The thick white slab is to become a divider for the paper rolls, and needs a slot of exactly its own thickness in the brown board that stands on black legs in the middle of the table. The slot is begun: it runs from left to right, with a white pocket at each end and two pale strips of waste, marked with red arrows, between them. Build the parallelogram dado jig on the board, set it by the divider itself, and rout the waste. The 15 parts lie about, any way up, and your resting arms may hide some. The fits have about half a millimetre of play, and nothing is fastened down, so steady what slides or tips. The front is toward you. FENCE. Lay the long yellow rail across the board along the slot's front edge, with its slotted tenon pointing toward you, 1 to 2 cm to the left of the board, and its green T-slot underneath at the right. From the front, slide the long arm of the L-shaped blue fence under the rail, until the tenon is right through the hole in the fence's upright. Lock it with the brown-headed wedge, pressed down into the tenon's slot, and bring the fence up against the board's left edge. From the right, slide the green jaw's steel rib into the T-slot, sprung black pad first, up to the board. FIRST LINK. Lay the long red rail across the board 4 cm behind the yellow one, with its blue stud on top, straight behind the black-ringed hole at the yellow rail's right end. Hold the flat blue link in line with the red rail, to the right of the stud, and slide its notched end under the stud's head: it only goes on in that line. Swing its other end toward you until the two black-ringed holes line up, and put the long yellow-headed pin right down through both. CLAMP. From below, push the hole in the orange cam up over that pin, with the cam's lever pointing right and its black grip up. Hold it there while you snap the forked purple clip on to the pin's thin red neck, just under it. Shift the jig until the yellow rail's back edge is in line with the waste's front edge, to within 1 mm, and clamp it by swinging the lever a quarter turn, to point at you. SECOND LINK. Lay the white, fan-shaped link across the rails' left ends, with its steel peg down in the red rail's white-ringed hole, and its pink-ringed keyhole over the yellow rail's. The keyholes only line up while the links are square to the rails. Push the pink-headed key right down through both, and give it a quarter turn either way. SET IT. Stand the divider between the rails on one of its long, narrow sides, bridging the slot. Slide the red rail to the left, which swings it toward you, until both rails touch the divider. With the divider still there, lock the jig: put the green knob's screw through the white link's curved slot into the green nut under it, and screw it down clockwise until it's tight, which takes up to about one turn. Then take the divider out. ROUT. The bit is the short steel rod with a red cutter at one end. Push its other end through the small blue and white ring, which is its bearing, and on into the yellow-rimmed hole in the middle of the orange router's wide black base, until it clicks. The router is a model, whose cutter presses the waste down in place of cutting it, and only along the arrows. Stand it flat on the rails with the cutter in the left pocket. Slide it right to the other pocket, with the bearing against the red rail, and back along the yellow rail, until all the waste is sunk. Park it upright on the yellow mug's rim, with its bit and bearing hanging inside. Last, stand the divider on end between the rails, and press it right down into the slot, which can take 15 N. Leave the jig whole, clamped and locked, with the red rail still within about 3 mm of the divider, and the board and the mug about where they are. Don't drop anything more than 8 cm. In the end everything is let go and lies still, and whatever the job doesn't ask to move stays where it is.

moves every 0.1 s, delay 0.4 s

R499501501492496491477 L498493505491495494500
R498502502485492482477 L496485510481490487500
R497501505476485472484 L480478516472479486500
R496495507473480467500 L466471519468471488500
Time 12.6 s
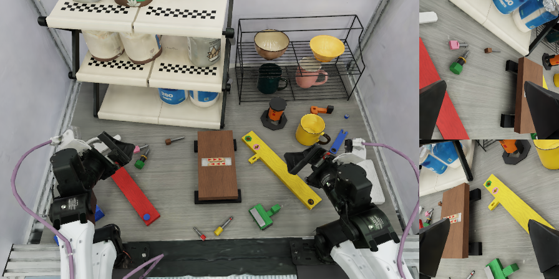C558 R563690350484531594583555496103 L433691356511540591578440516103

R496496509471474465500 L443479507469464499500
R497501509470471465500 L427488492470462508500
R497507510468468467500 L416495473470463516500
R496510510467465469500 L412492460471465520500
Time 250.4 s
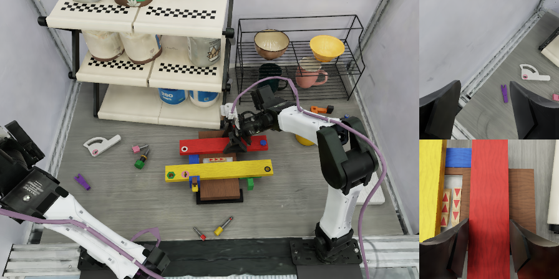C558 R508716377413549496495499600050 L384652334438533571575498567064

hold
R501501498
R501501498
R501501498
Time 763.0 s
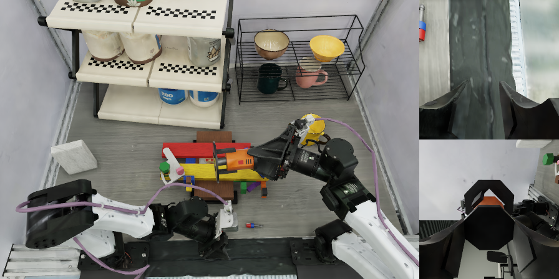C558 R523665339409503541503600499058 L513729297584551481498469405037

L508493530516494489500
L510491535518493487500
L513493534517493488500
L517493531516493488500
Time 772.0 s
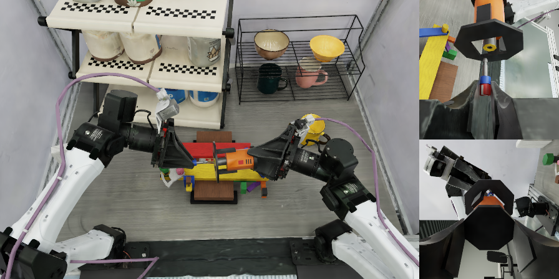C558 R523665339409503541503600499058 L490664334596528495510451413013

L500502495497501501490
L500502495
L499502496
L499502496
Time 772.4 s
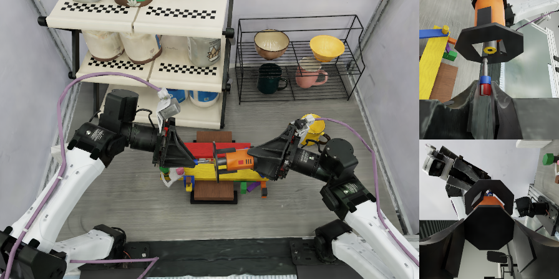C558 R523665339409503541503600499058 L491664334596528496510451413013

L499502497
L499501498
hold
hold
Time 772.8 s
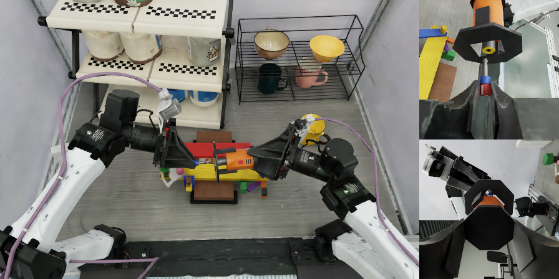C558 R523665339409503541503600499058 L491664334596528495510450414013

hold
hold
hold
L502498500
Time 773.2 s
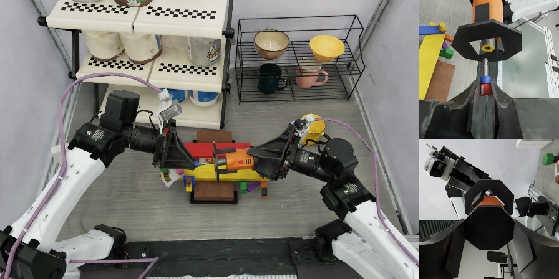C558 R523665339409503541503600499058 L491665333596528494510449415013

L504498500501501499490
L506497500
L507496502501501498490
L508496503502500497490
L508495505503500497490
L506496504503500498490
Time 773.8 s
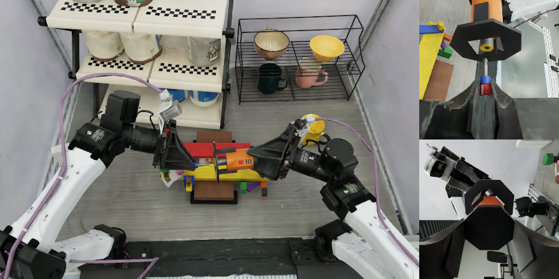C558 R523665339409503541503600499058 L491665333596528493510448415013

L504499504503499498490
L502500505
L502500505
L502501504
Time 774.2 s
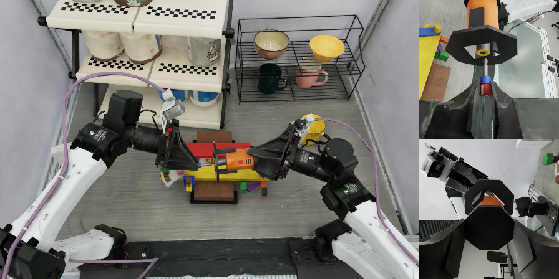C558 R523665339409503541503600499058 L493664332596527492508447415013

L501502503
L501503502
L500503501
hold
